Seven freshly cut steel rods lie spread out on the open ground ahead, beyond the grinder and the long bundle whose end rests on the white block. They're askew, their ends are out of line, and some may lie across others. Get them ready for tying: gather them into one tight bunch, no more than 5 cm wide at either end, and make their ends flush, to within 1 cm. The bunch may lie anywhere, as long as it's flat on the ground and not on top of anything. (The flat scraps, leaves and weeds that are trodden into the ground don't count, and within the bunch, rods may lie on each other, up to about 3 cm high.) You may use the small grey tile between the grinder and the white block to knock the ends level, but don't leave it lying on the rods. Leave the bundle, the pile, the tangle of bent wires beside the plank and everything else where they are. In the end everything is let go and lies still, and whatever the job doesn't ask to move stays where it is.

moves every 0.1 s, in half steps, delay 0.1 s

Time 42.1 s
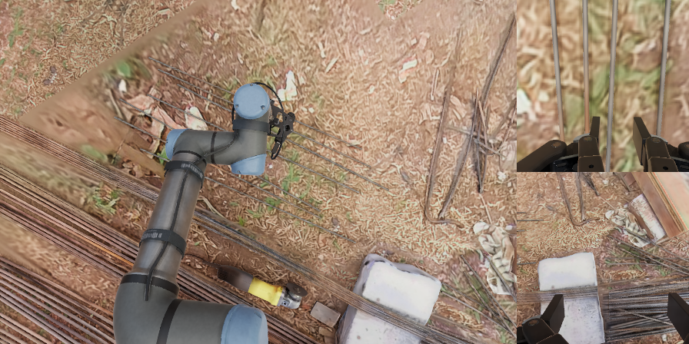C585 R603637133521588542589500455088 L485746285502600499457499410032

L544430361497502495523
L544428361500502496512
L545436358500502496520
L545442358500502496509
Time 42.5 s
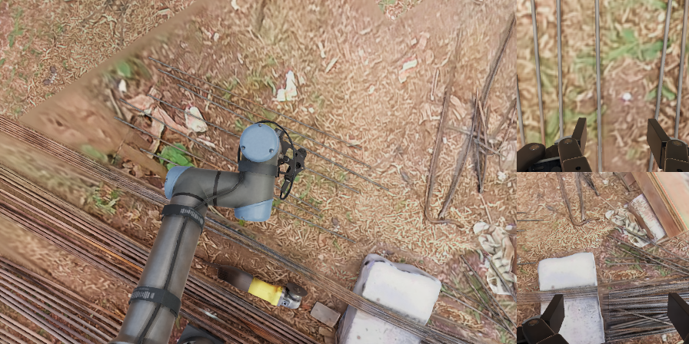C585 R603637133521588542589500455088 L493734259505600498456500410055

L546456356497502495512
L545468354
L547484349498502496500
L548492346498502496500
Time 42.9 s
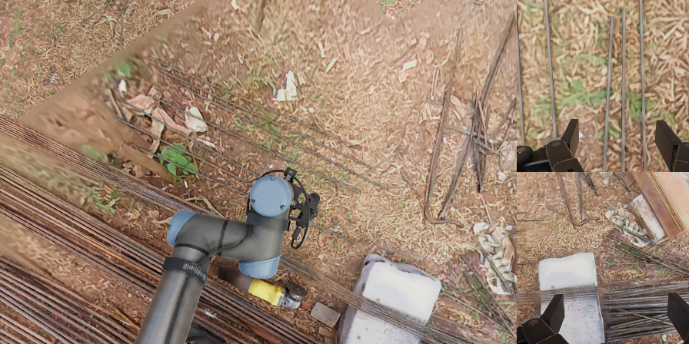C585 R603637133521588542589500455088 L501728232507600496455500411068

L548496346497502495500
L549496348
L549498348498502496500
L548498346498502496500
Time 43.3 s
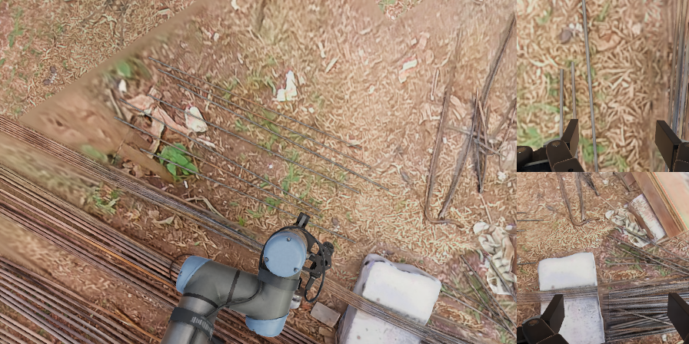C585 R603637133521588542589500455088 L510728204510599494454499411068

L546498347497502495500
L548496346
L548498346499502494500
L548500346
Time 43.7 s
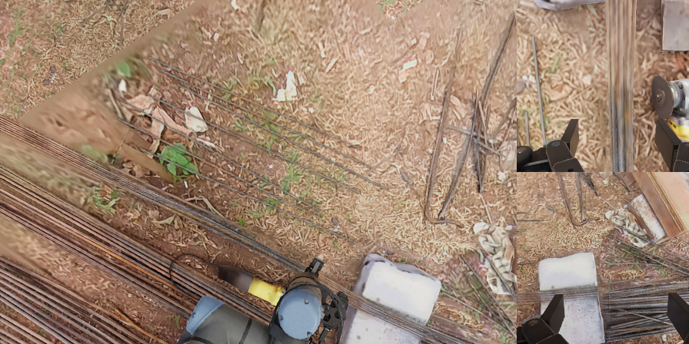C585 R603637133521588542589500455088 L519727176512599493453500412068

L546508356497502495500
L546516365
L542544393
L540564417
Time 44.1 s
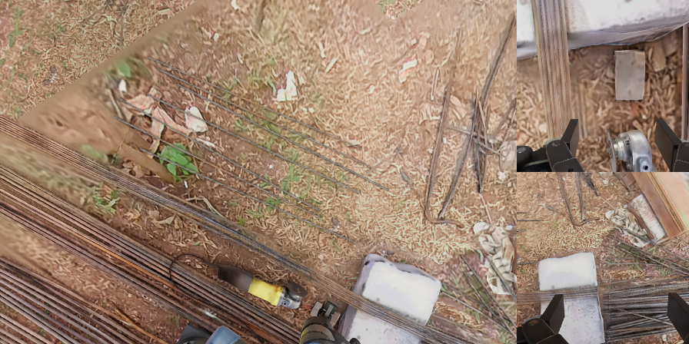C585 R603637133521588542589500455088 L527730151515599492452500412068

L533580453
L528576471
L516556488
L509536491
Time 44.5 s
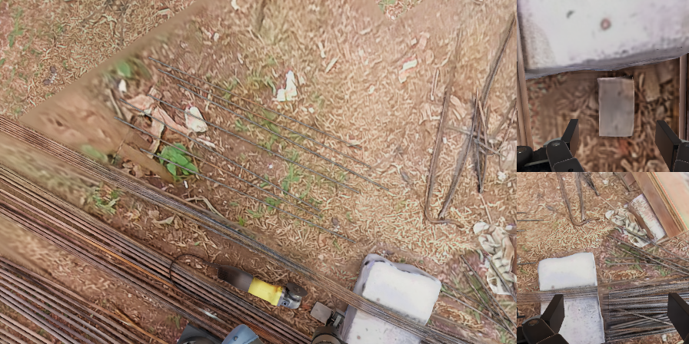C585 R603637133521588542589500455088 L533744145515599492452500412068

L501512497
L499506498
hold
hold
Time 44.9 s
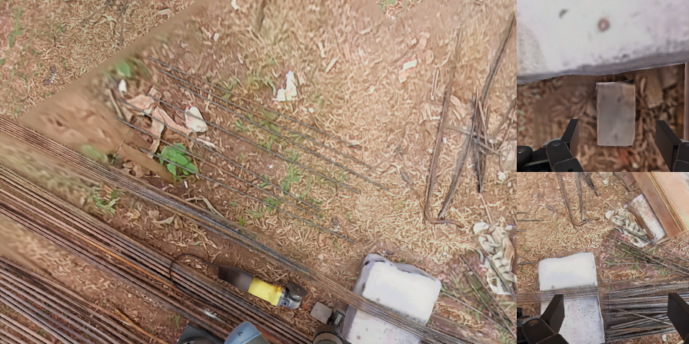C585 R603637133521588542589500455088 L533746144515599492452500412068

hold
L500506500
L500512500
L499534498499498498500
L500552496
L500566496499496498500
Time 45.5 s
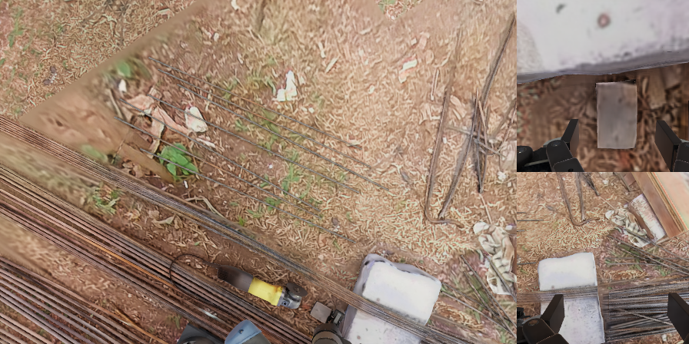C585 R603637133521588542589500455088 L533751144515598492453500412068

L500566496500496500500
L498554496
L498540496
L499522498
